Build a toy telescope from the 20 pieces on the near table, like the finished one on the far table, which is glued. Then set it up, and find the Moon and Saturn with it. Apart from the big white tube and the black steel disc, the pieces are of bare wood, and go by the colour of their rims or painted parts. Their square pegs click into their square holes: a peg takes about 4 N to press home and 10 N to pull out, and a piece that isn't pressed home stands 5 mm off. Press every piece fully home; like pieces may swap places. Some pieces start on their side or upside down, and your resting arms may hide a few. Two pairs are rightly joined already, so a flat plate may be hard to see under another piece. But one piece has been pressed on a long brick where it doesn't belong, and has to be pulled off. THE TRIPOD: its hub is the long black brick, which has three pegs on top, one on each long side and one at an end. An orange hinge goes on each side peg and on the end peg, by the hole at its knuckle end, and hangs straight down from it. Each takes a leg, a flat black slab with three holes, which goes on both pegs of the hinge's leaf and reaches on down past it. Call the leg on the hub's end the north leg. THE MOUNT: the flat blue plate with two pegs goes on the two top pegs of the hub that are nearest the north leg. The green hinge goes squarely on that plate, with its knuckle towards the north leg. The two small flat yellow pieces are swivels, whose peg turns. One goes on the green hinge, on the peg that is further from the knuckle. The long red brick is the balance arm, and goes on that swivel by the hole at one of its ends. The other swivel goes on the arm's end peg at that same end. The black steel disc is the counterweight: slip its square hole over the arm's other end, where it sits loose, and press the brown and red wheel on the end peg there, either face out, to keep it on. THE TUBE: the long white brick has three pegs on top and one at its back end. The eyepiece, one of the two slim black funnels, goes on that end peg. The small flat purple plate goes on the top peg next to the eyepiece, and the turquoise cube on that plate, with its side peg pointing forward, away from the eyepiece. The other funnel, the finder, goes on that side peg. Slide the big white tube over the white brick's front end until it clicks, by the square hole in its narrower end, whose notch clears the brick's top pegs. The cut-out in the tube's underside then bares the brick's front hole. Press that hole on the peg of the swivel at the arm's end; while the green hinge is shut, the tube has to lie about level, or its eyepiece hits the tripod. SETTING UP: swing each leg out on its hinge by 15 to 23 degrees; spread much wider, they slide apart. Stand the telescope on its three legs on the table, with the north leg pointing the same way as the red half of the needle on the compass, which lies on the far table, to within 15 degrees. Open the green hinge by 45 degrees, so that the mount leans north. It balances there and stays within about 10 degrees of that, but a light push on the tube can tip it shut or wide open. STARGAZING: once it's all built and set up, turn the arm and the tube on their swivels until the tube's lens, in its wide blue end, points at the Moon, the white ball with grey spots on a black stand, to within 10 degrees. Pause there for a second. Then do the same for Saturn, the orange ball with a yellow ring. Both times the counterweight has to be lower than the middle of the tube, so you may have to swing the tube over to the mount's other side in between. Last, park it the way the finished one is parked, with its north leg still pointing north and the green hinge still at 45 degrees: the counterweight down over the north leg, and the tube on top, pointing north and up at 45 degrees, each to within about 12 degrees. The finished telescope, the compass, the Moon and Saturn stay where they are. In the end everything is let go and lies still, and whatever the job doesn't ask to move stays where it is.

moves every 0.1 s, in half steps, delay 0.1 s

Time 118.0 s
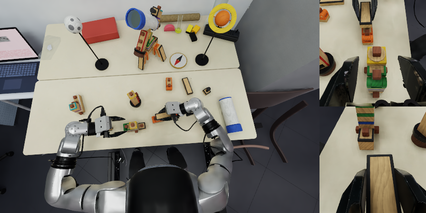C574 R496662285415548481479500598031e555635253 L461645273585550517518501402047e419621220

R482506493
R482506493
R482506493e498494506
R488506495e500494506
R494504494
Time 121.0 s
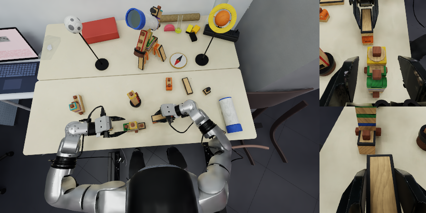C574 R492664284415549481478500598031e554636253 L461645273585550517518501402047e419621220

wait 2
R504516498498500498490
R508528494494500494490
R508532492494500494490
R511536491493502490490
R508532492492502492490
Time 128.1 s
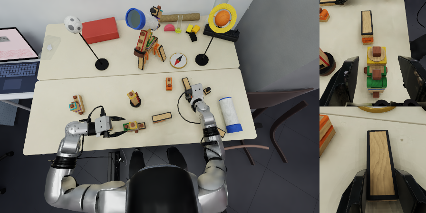C574 R535674326476549584596500528031e551644246 L461645273585550517518502402047e419621220

R476448505500508500490
R459424510500514502490
R431420514500520504490
R415430515500524502490
R411464515498526502490
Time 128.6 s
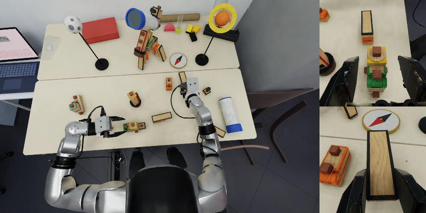C574 R525661329483549586598499519031e546643250 L461645273585550517518502402047e419621220

R421488515498528500490
R443516511498522498490
R459526510500518498490
R478524507500510496490
R480516505500506498490
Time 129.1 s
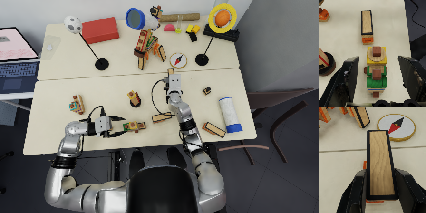C574 R510661332497550587600501503031e530642255 L461645273585550517518502402047e419621220

R490506503
R490500501
R492496502
R490496499
R490496499
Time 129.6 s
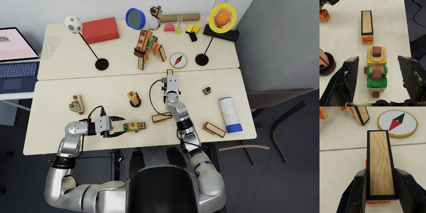C574 R510663332500551586600500500031e528641255 L461645273585550517518502402047e419621220

R490494499
R494496500
R496496500
R496498500
R498498500
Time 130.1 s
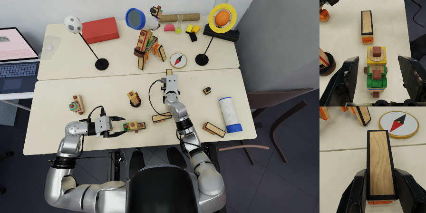C574 R509662332499550587600500501031e528641255 L461645273585550517518502402047e419621220

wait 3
R502504500
R502508498
R502510496
R504514492
R506514496
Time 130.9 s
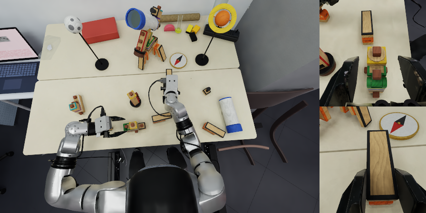C574 R509663332499549587600500501031e528641255 L461645273585550517518502402047e419621220

R506510506
R500510502
R496510498
R498508496
R504510498
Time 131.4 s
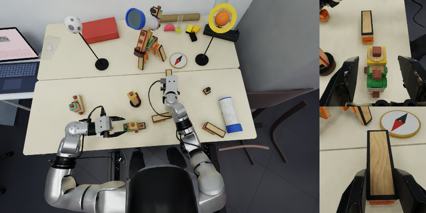C574 R508664332499549587600500502031e528642255 L461645273585550517518502402047e419621220

R506510498
R506510496
R504510496
R504508496
R504510496
R504508496
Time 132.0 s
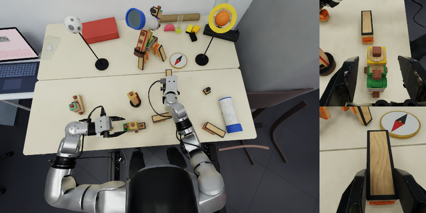C574 R508664332499549587600500501031e528642255 L461645273585550517518502402047e419621220

R504508496
R502508498
R502508498
hold
hold
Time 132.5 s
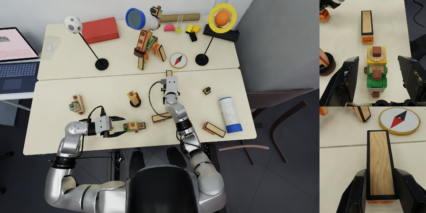C574 R509665332499550587600500501031e528642254 L461645273585550517518502402047e419621220

hold
R502518494498498500490
R505534488494498498490
R505544484488498495490
R507550480484500495490
R507546482486500495490
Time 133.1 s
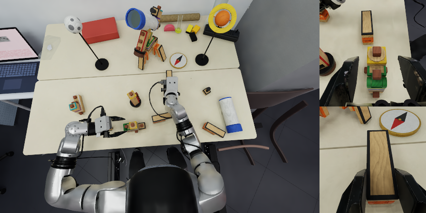C574 R509666332498548588600501502031e529643254 L461645273585550517518502402047e419621220

R505540482486500495490
R502514492494500498490
R498492502502500502490
R500494502
hold
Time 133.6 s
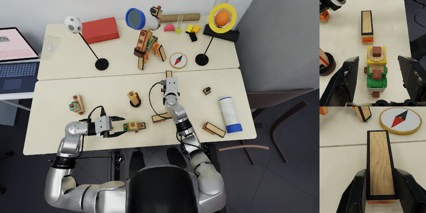C574 R509666332498548588600500502031e529643254 L461645273585550517518502402047e419621220

hold
hold
R500500500500500500518
R500500500500500500518
R500498500500502500513
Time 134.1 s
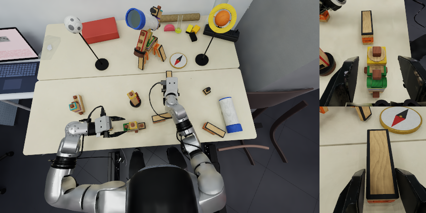C574 R509667332498549587600500502041e529643254 L461645273585550517518502402047e419621220

hold
hold
hold
hold
R498492496 L492496498500496500500
R500486492 L482492497500490500500
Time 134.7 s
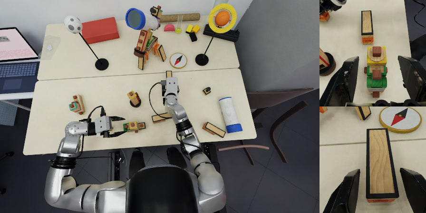C574 R509667332499549587600500501048e528643253 L461645273585550517519501402047e419621219

R501472478 L458478496500478500500
R502462466 L440464495502470498500
R512448473500506502500 L420454497506458498500
R519440483502510502500 L410446503510450499500
R545448521500524502500 L395446508510440501500
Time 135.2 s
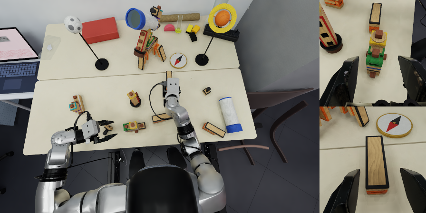C574 R511659327501548588600500499048e529643253 L449642270579551532539498408047e419617210

R563450554502536502500 L389450512508434500500
R580472567500546504500 L387462513506430500500
R593490561498552502500 L391472514504428500500
R596504544498554502500 L397488516502428498500
R593508527498554500500 L403498518500428498500
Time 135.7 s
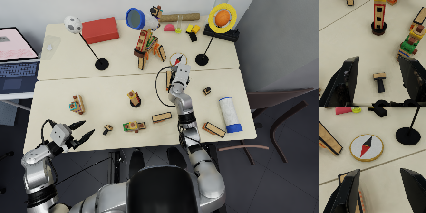C574 R524649339524547585596502471048e527635260 L426635272553550568578502438047e421617201

R586518501498554500500 L411510521498428498500
R583520485498554498500 L417520523498428498500
R574528460498554498500 L430532528498432498500
R567530446500552498500 L436542530498432498500
R558534431500546498500 L450554529494438496500
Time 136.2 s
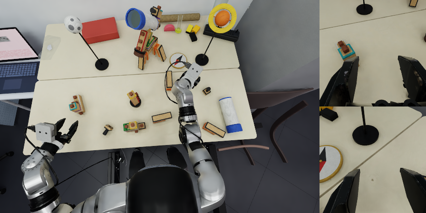C574 R541655336555550567577501436048e526631263 L408637278510548587599502487047e422621200

R553534423500542496500 L458560530492440496500e502536526
R542532432502534496500 L468564530492448498500
R537528446504528496500 L476568531492454498500
R532526468504518496500 L482566529494466498500
R527526484502510496500 L484566527492474500500
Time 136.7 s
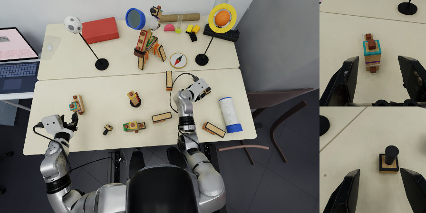C574 R551665321572551548556500417048e526640256 L400647286476548584596499528047e423630207

R520518495 L487550519494486502500
R516514499 L489536513496492504500
R510506501 L492520504
R506502502 L496510502
R504500500
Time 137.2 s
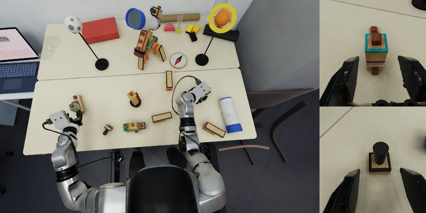C574 R555669320573551546553500415048e527642255 L398655290469550581593499537047e425634212

hold
R502496502
R502496502
hold
hold
